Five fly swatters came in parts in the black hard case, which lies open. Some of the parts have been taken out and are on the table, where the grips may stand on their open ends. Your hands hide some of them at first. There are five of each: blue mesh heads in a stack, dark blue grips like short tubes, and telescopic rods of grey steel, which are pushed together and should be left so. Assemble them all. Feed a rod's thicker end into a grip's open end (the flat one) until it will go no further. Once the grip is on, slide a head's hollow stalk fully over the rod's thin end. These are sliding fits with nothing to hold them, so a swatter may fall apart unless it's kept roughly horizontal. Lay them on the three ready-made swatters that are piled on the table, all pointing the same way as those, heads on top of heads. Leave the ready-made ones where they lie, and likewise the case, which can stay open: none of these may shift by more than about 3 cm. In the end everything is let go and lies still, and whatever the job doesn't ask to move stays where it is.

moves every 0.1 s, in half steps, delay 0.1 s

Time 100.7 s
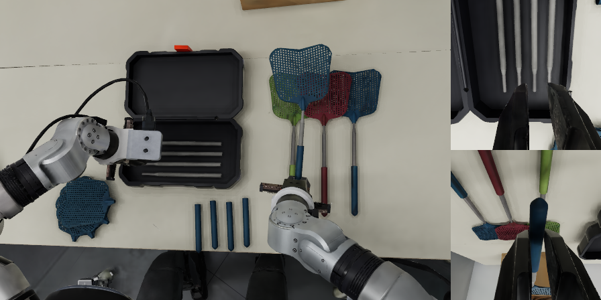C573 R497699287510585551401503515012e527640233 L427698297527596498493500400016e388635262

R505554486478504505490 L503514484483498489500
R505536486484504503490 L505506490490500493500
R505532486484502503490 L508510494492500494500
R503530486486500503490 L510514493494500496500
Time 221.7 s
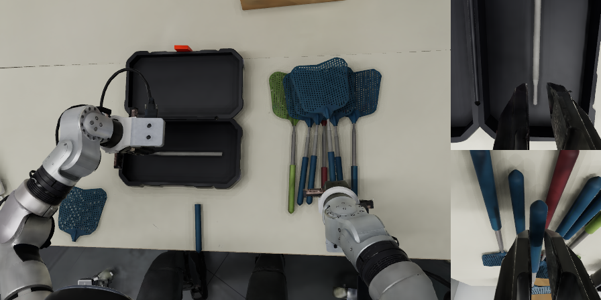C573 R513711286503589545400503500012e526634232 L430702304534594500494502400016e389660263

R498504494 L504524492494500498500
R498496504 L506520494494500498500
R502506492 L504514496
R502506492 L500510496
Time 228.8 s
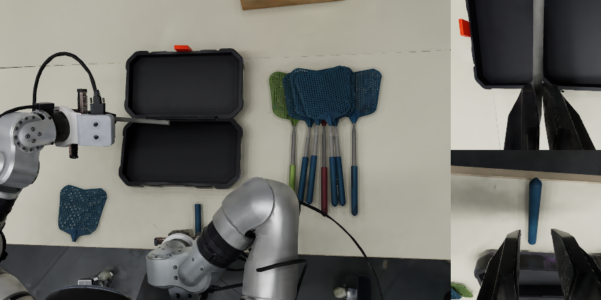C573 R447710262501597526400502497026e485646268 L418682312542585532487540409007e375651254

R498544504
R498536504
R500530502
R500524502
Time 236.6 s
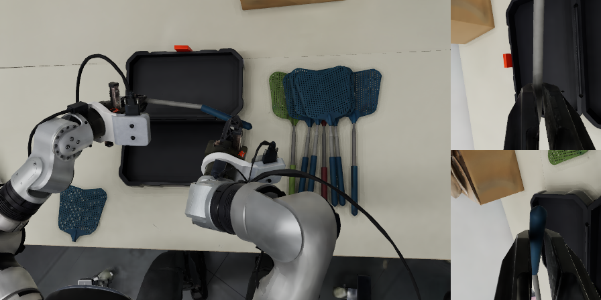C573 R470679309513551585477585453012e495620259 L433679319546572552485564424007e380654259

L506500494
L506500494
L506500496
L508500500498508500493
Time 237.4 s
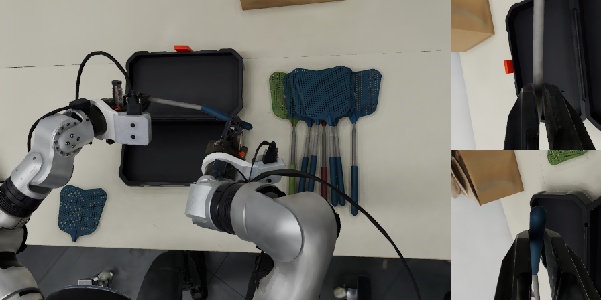C573 R470679309513551585477585453012e495620259 L435679319550572548480564426007e381654259

L513500511498522500493
L513500509498520500493
L513500509498518500493
L513500509500518500493
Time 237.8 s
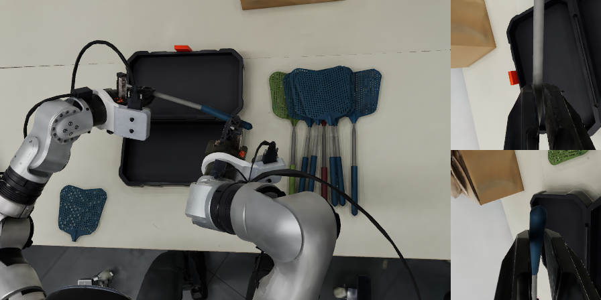C573 R470679309513551585477585453012e495620259 L437679322556572542472564428007e384654261

L510500507500516500493
L506500504500510500493
hold
hold
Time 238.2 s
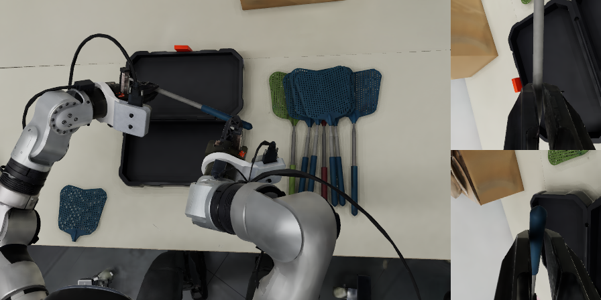C573 R470679309513551585477585453012e495620259 L438679323559571538467564431007e386654263

L502498496
L502498496
L504498498
hold
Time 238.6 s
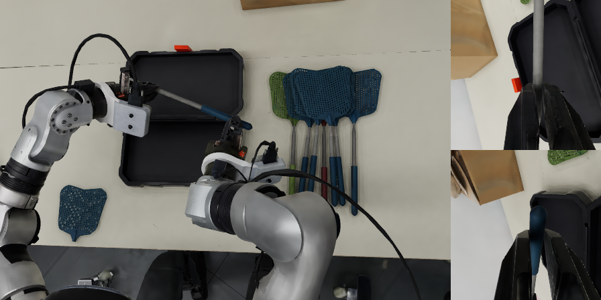C573 R470679309513551585477585453012e495620259 L438679323559571538467564431007e386654263

hold
hold
hold
L518500491
L533500484
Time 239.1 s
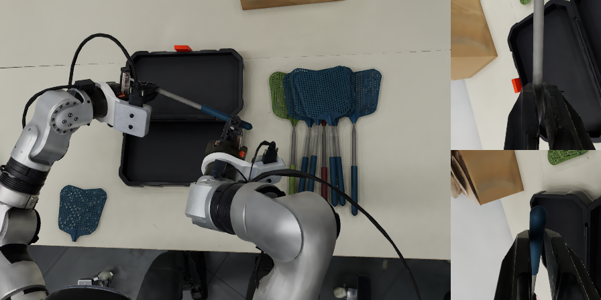C573 R470679309513551585477585453012e495620259 L438679323559572538466564431007e387654263

L551500475
L557500473
L559500473
L559500473
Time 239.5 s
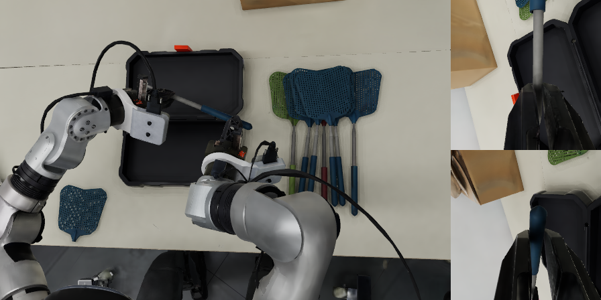C573 R470679309513551585477585453012e495620259 L447679319559572537466564431007e388655264

L547500479
L535498484
L525500489
L523500489
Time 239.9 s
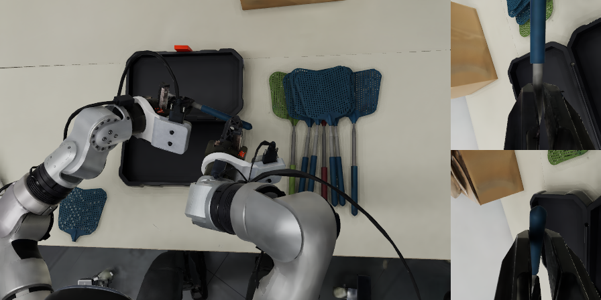C573 R470679309513551585477585453012e495620259 L455679315559572537466564431007e391655265

L514500493
L510498495
L508498498
L508498498
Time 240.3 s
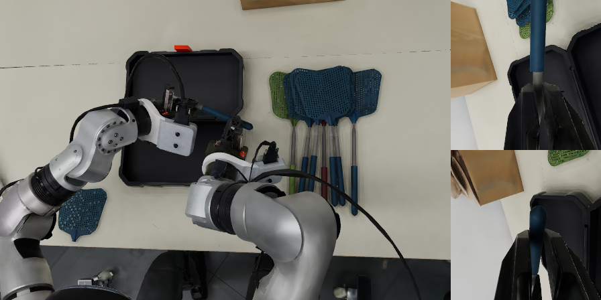C573 R470679309513551585477585453012e495620259 L456679314558572538467563430007e392655266

L508500498500502500514
L508500496500502500514
L506498496500502500510
R504502498 L496496502
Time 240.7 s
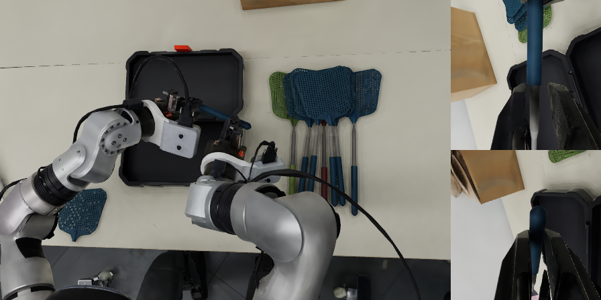C573 R470678309512550585476585453012e495620259 L458679313559572537466563430018e393655266

L496498504
L496498504
L498498504
L488490499
L480482495
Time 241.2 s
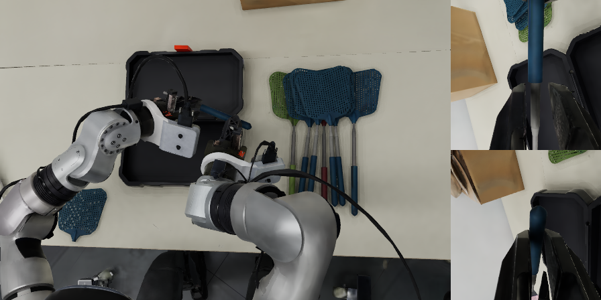C573 R470679309512551585476585453012e495620259 L457679314558572537466563430019e392655266

L461468490500500500505
L449460485500502498505
L447474477500508504500
L458496466500516508500
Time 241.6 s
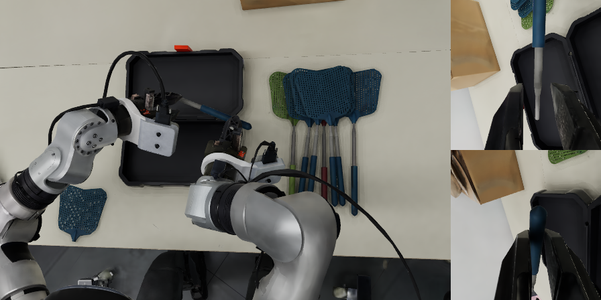C573 R470679309512551585477585453012e495620259 L449673313557572539466564431023e387653263

R498502502502502506490 L456518454503524516500
R496504504505502510490 L447522449503526520500
R496504506505502512490 L456518454503524518500
R492506508509502518490 L458518454503524518500
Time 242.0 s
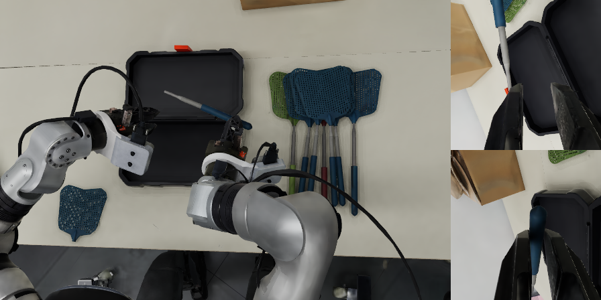C573 R470679309512550586474585454012e496620259 L439675307553577535453561437023e379651257

R491506513513502523490 L449522451503526520500
R489506511511502523490 L452520454503522518500
R485502513513500523490 L453520452503524518500
R485504513515500525490 L449522451503526520500
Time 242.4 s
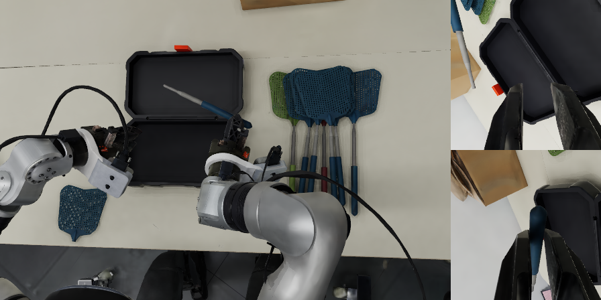C573 R470680311509546588464584459012e498624260 L430678300548582531438557446023e372649251

R487504513513500523490 L450522457503522520500
R487498511511500521490 L452522454503524520500
R486496509511500517490 L447526451503526520500e480490455
R490498509509502516490 L452526454503522518500e482492459
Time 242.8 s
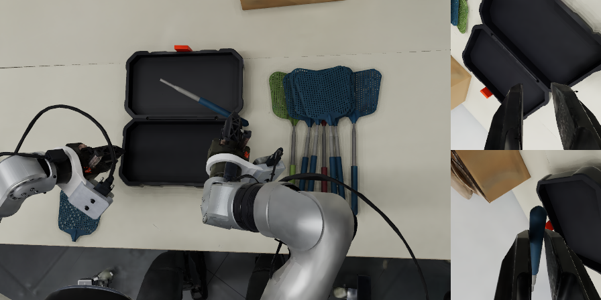C573 R468681312505542591454581465012e500627261 L420681292541587528425549456023e368646243

R490498507507500510490 L456524454503524518500
R492496504504500506490 L452524454505524520500
R494496502 L452526456503522518500
R494498500 L453532452503524518500
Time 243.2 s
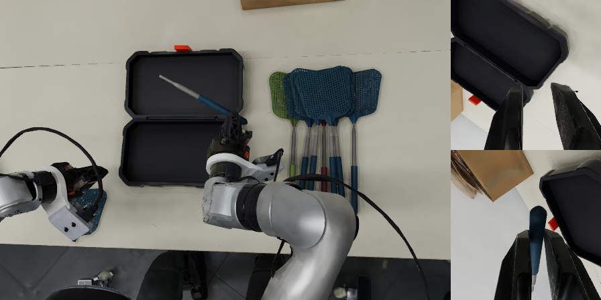C573 R468681313504539592450581468012e501629261 L410685285533591526414540468023e365643235

R494498500 L451536450503524520500
R494500500 L453534452501520518500
R496500500 L455536452501522518500
L449542449501522520500
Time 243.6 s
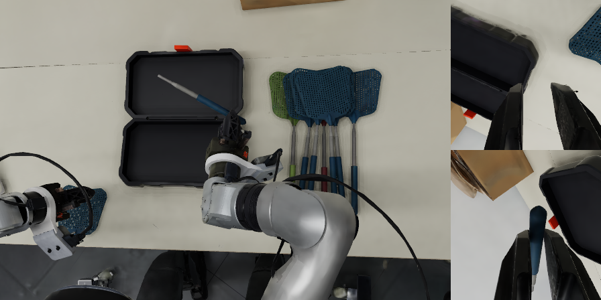C573 R467681313503539592449580468012e501629261 L402690277526593526407531482023e366636228

L449542449499520520500
L451544446497520520500
L449548445499520520500
L447546447499516520500
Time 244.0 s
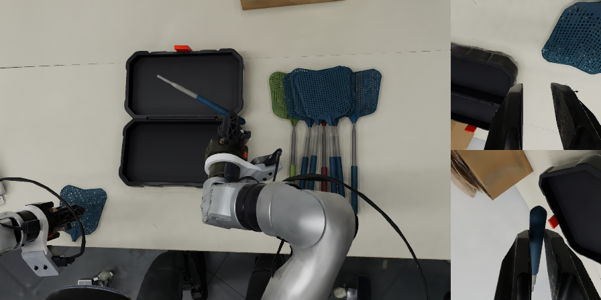C573 R467681313503539592449580468012e501629261 L394695270518595526402520496023e368628223

L451544448499516518500
L457540452497514514500
L458538454497512514500
L464534460495508512500
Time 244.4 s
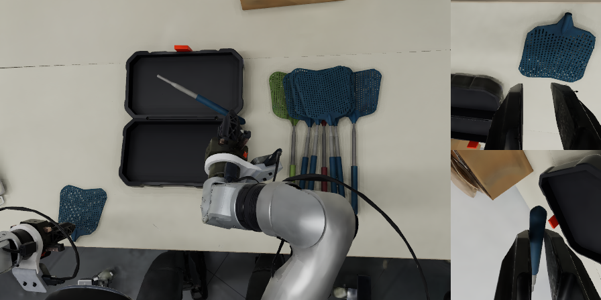C573 R467681313503539592449580468012e501629261 L387700264511595528401509508023e371624219

L470528466495504510500
L476530469492502508500
L483530473492500506500
L485532473492500504500
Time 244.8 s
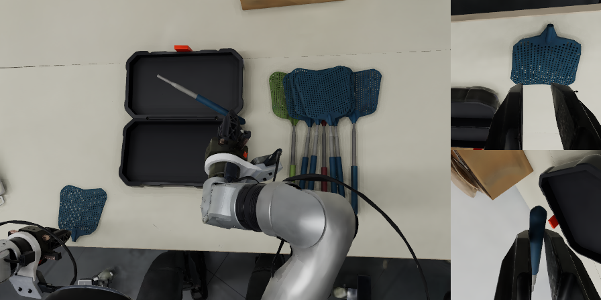C573 R467681313503539592449580468012e501629261 L384703262508595529401504514023e371624217

L487530477492500504500
L487530477492500504500
L489530479492498504500
L487526479494498504500
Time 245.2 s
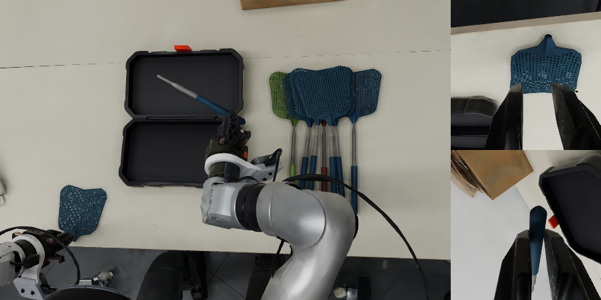C573 R467681313503539592449580468012e501629261 L383706261507596529401502517023e370625218

L489520479494496504500
L489514479492496502500
L491512478492496500500
L491512478492496500500
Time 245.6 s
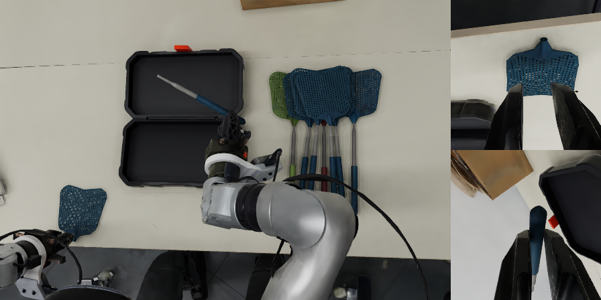C573 R467681313503539592449580468012e501629261 L382708261505595530401500517023e370626219

L491512478492496502500
L493508486494496500500
L496504492
L498504494
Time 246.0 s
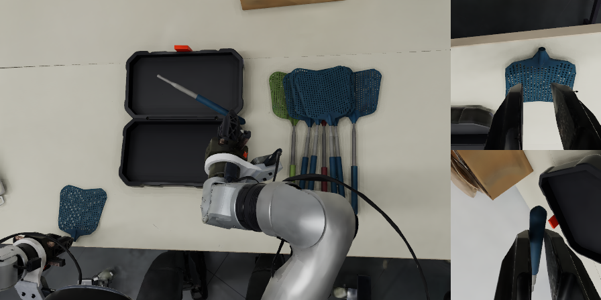C573 R467681313503539592449580468012e501629261 L382709259505596527401500516023e370626219

L498502496
hold
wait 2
L496516504498498502500
L492532508
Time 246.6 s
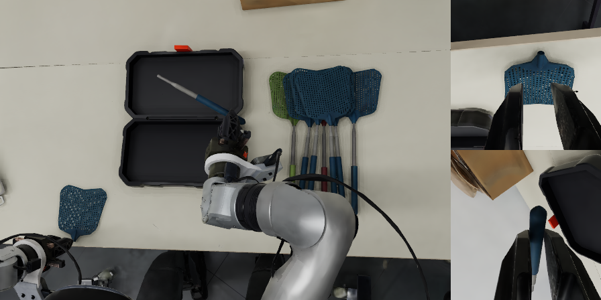C573 R467681313503539592449580468012e501629261 L381709258505596526401500516023e369626220

L493540510498498502495
L489538513500496502495
L493530510
L494522506
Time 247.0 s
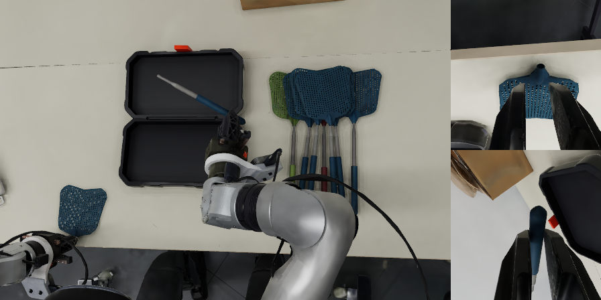C573 R467681313503539592449580468012e501629261 L381716259504597524401501514019e367631223

L496516502
L498516502
L500510502
L502504504
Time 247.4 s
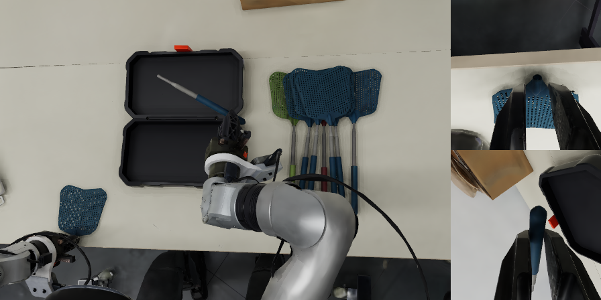C573 R467681313503539592449580468012e501629261 L380719259504597524401501513019e366634225

L502500502502502500481
L502500502500502500481
L502500502500502500492
L502500502500500500492
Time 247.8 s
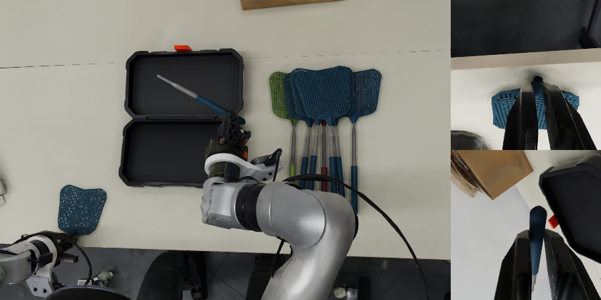C573 R467681313503539592449580468012e501629261 L380720260503597525401500513008e366634225

L504500502502500500493
L502474506
L503450510
L515420527508496494493
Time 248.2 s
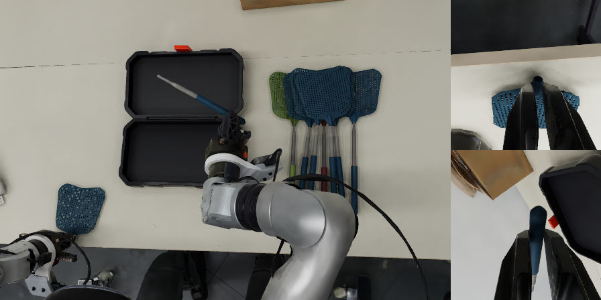C573 R467681313503539592449580468012e501629261 L379717260501597526401498513007e366633224

L534410544515490487493
L547410564525484483493
L556416573531480480493
L558418579535476480493
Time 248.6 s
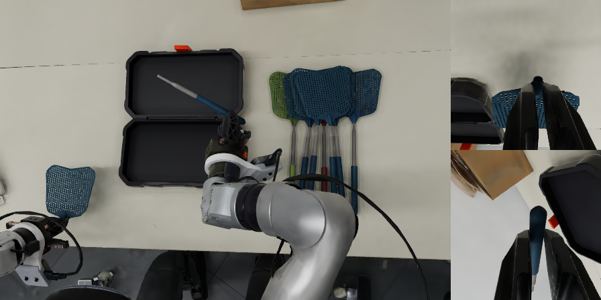C573 R467681313503539592449580468012e501629261 L384703269506593536400503507007e369627220

L556416583537474480493
L556416583537476478493
L556416583537476478493
L555418585539476480493
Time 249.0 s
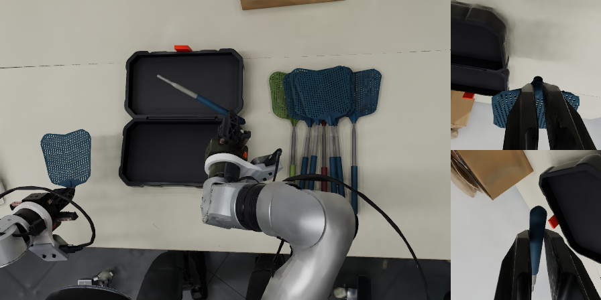C573 R467681313503539592449580468012e501629261 L394690283509583555401514495007e368629221

L555420587539474480493
L548430582537476482493
L544438574535476482493
L531448560529480486493
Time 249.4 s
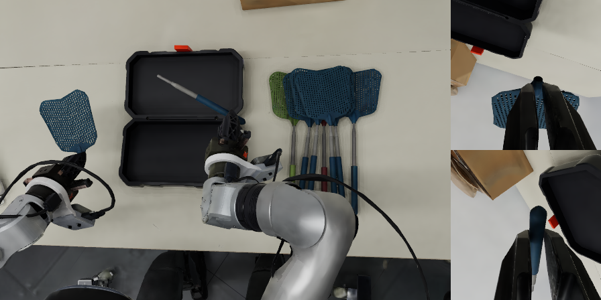C573 R467681313503539592449580468012e501629261 L404680296509570571405527486007e366636230

L533450562531482488493
L534452568535480488493
L531458560531482488493
L527458561531480488493
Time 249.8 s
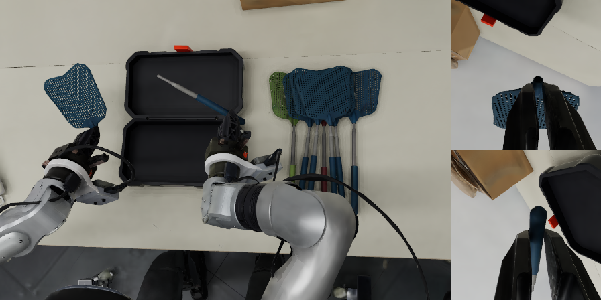C573 R467681313503539592449580468012e501629261 L412675306507558581409537481007e368646242

L532456566533478488493
L533460558531482488493
L527456561533480488493
L529454563535480486493
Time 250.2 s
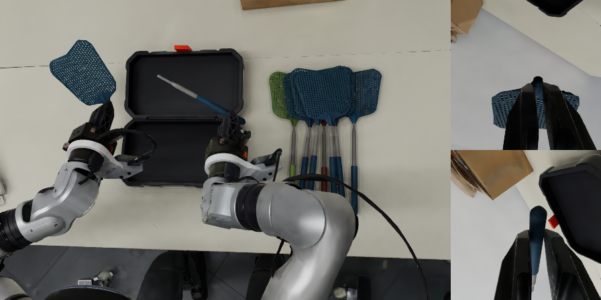C573 R467681313503539592449580468012e501629261 L418672317501546589414546477007e375654253

L535456556533484486493
L531454558533480488493
L533452558533480488493
L535454554531484488493
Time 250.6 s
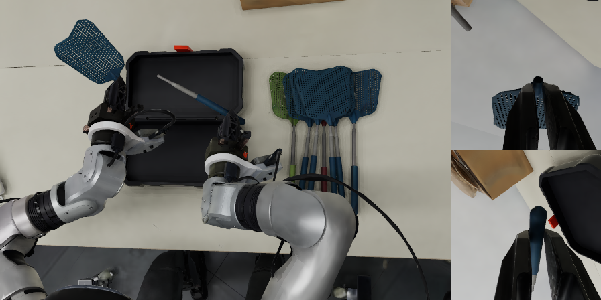C573 R467681313503539592449580468012e501629261 L426669326494532594420555476007e384659260

L528470531524488491493
L528480509518494495493
L532484496514498495493
L528486495512498497493
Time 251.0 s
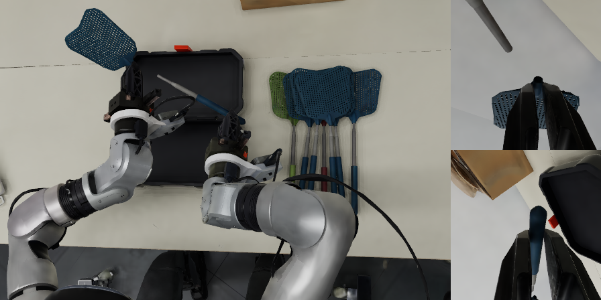C573 R467681313503539592449580468012e501629261 L431668331489524596423560476007e394663264

L524484495510498495493
L518486495508500498493
L516486495506500498493
L518486495506502498493
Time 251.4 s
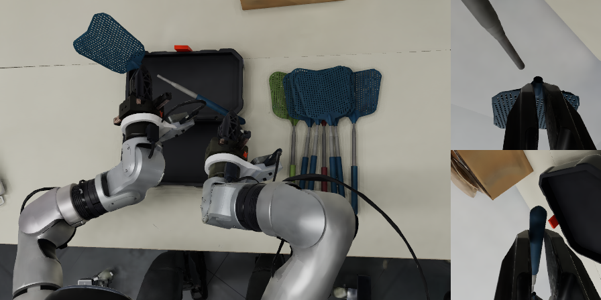C573 R467681313503539592449580468012e501629261 L434670330487522597424560476007e397664265

L520488495506502496493
L518486495508502496493
L514484495508500496493
L510482499506500498493
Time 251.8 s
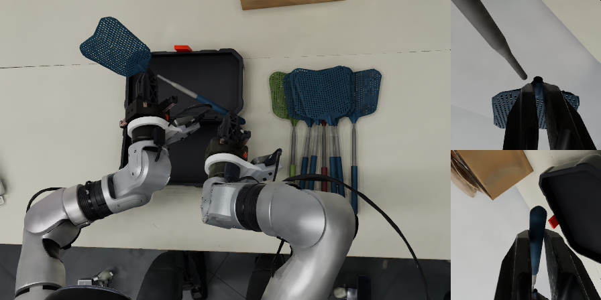C573 R467681313503539592449580468012e501629261 L436671329487522597424560476007e398665265

L508480500506502498493
L508480502506502498493
L508478500506502498493
L508478500506502498493
L506480502506502498493
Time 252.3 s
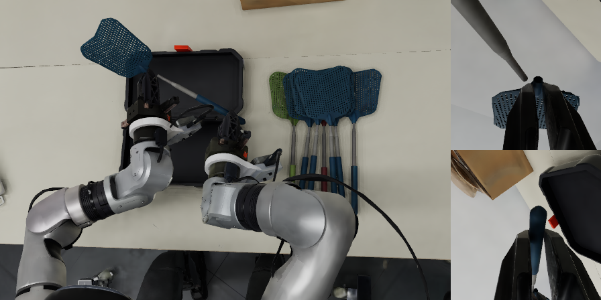C573 R467681313503539592449580468012e501629261 L436671329487522597424561476007e399665265

L504486502
L504490500
L502494500
hold
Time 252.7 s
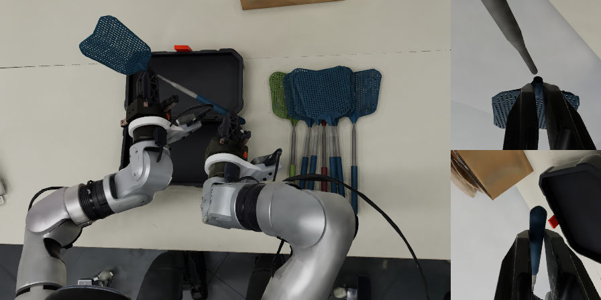C573 R467681313503539592449580468012e501629261 L437669329488520597424562478007e399665265

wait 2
L504504498
L508506494
L510506493
L506508496
